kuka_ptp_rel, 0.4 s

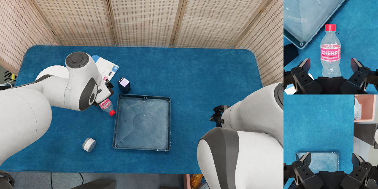R joints 0 -41 1 -154 1 113 45, 331 -242 301, 1 0 -100, -100 -2 -1, 85. L joints -7 8 2 -140 0 148 85, 489 207 104, 1 0 -100, -71 71 0, 85. Camera 216 -14 875, 37 4 -93, 10 -99 0

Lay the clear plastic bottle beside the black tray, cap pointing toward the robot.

L: PTP_REL {A1 0.05, A2 4.33, A3 -0.14, A4 0.33, A5 -0.22, A6 3.94, A7 0.10}
